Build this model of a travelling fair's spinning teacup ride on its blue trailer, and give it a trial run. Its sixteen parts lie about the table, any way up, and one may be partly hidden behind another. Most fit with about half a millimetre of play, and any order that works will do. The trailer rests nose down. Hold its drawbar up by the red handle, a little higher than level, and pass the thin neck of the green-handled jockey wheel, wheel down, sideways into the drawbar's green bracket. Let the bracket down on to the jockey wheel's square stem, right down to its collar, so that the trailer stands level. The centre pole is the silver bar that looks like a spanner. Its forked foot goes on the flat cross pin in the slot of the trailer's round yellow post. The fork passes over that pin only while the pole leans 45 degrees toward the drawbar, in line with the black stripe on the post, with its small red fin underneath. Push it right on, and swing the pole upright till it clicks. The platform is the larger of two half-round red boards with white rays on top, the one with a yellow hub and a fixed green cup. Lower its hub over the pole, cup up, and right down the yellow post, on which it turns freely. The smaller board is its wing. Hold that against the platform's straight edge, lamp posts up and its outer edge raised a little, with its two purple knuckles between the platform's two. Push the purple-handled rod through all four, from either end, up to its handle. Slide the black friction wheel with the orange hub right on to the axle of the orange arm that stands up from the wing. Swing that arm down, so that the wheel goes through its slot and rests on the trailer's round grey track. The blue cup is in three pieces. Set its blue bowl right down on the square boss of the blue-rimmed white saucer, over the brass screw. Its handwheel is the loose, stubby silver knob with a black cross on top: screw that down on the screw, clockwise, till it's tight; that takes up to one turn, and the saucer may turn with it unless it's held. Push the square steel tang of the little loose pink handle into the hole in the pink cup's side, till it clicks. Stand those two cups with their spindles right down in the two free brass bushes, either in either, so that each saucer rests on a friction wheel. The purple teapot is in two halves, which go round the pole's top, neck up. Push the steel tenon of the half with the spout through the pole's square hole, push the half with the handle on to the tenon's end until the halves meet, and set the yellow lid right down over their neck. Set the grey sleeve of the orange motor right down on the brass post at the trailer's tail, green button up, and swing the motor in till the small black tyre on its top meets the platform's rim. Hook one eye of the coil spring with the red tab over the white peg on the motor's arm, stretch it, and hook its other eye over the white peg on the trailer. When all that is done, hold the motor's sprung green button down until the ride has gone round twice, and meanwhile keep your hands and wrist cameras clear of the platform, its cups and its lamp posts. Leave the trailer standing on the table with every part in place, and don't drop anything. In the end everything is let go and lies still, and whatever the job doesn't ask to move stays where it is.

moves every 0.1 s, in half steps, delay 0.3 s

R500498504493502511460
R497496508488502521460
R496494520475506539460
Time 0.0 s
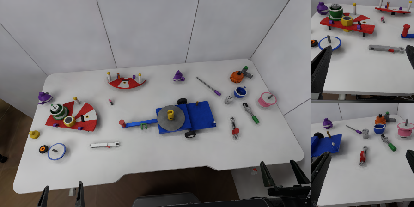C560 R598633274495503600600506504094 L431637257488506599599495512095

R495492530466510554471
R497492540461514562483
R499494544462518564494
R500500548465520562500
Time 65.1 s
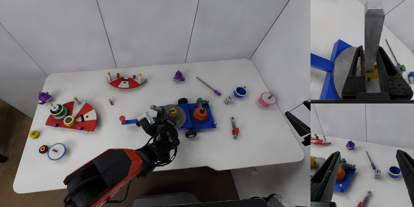C560 R602600305456500590590501544070 L508644326503521598572432513014

L525536493494510503490
L529540493491510505490
L531544492491512505490
L533548490491512505490
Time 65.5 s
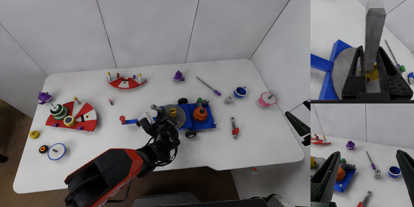C560 R602600305456500590590501544070 L508644326502521598572431513014

L534550488489514505490
L527546489489512507490
L519536490491508507490
L519534488493508507490
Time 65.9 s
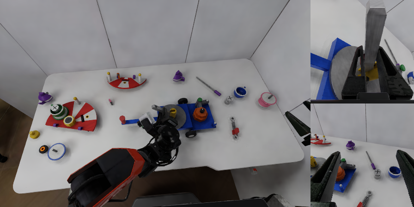C560 R602600305456500590590501544070 L510645326504521598571431512014

L517530488493508505490
L516528488493508505490
L513526489493506505490
L513524489493506505490
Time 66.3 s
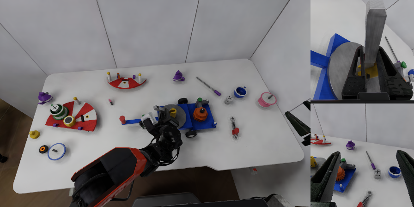C560 R602600305456500590590501544070 L511647327505521598572431512014

L511524489493506505490
L509512495497504510490
L504498502498500514490
L508492503497498528490
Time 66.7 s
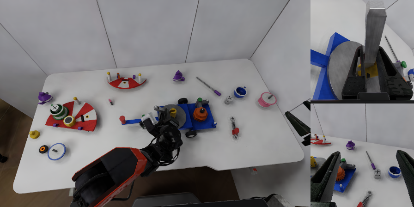C560 R602600305456500590590501544070 L511647327505522598571431512014

L511486505496498536490
L514488504495498542490
L516490504495500542490
L518492504495498542490
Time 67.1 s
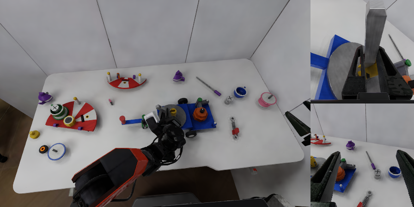C560 R602600305456500590590501544070 L513646327502523597580441513014

L518492504495498542490
L518494504497498540490
L516496504498498538490
L514498504498498532490
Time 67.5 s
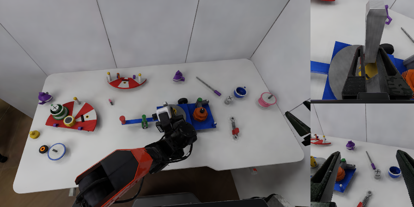C560 R602600305456500590590501544070 L516644327495527596594468514014

L512498503497498528490
L510498503497498522490
L508500503500498518490
L506500503501498512490
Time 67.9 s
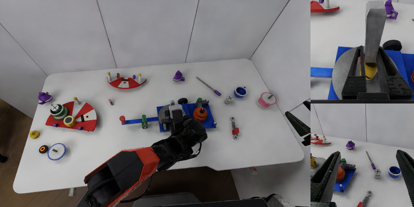C560 R602600305456500590590501544070 L519644328488527595599493514014

L502500502499498506490
hold
hold
hold
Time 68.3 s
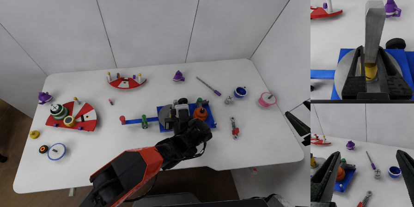C560 R602600305456500590590501544070 L520644328484527595599503516014

hold
L500500502500500500514
L498500502500500500511
L501496488500500500509
L503492470
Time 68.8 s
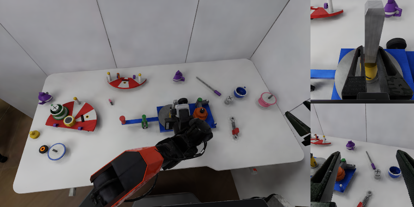C560 R602600305456500590590501544070 L520644328484527595599504516015

L507486453
L508478445
L507476455
L506480468
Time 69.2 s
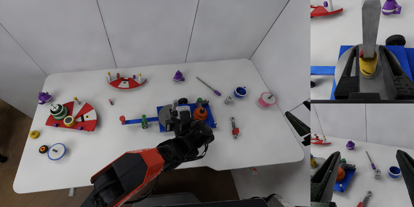C560 R602600305456500590590501544070 L521644325484527595599504516024

L500486484
L497492494
L496494498
L496496500
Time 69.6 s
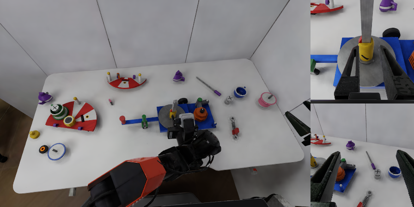C560 R602600305456500590590501544070 L522642318485527595599504515024

L496496500
L496496500
L496496500
L498496500
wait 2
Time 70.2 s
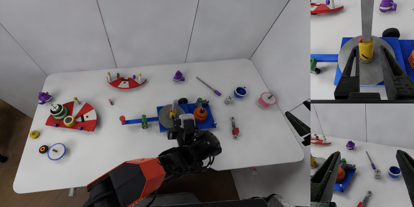C560 R602600305456500590590501544070 L522641317484527595599504515024

hold
L480498498498500500535
L462494494498502500535
L423486483496504498523
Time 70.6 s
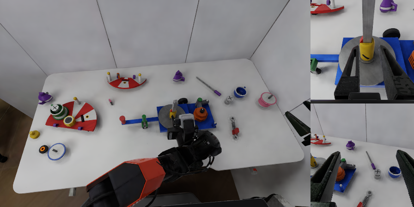C560 R602600305456500590590501544070 L522641317484527595599504515024

L394476474494506495505
L373464469495506493500
L369454467497506492500
L365454466499504492500
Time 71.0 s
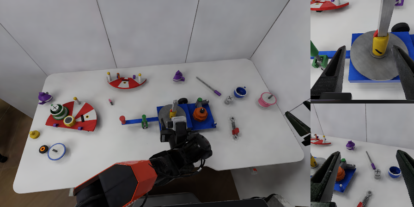C560 R602600305456500590590501544070 L513643314486530594599507512059

L365456466499504492500
L365456466499504490500
L365456468499502490500
L362464472499502490500
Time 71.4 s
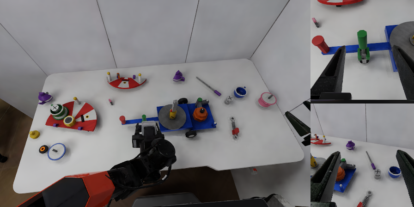C560 R602600305456500590590501544070 L490640307492536593600507506059

L360470476499502492500
L358490494501500492500
L356504512501498492500
L350528527498494496500
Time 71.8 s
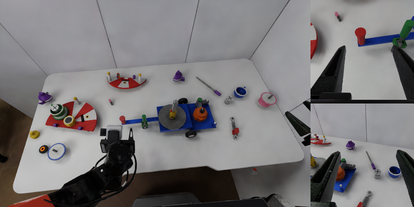C560 R602600305456500590590501544070 L468637301499542591600506498059

L347542535494494499500
L339554538492494499500
L332564539488494499500
L328568539486494498500
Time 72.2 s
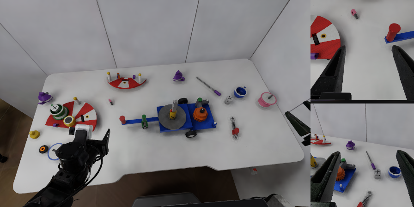C560 R602600305456500590590501544070 L448639303508542590600502490059

L327572536486494496500
L348566529488492497500
L375562520487490494500
L424544509491496495500
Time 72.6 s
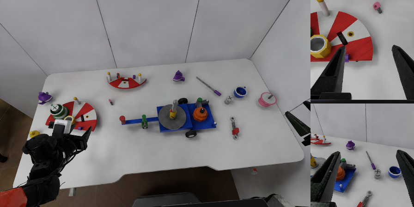C560 R602600305456500590590501544070 L427646309513545588599502484059

L451530506494496495500
L476520501
L488512501
L496506500
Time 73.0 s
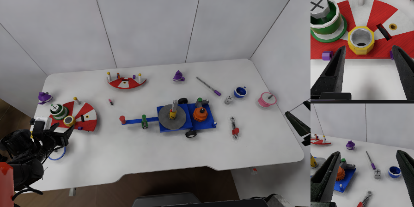C560 R602600305456500590590501544070 L409653313512549587599501486059

hold
hold
hold
hold
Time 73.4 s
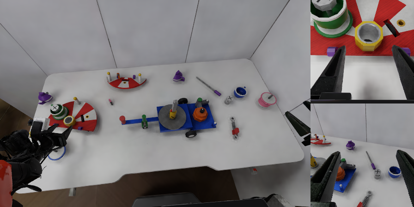C560 R602600305456500590590501544070 L406655313511550586599499488059

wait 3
L503504510
L505510523
L508522537500502502500
L511530546
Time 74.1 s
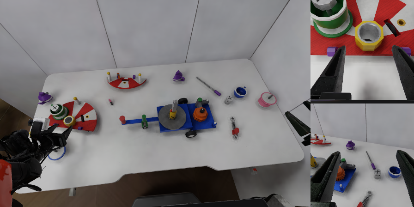C560 R602600305456500590590501544070 L406655313511550586599499487059

L511532542
L512530536
L509522523
L506516517
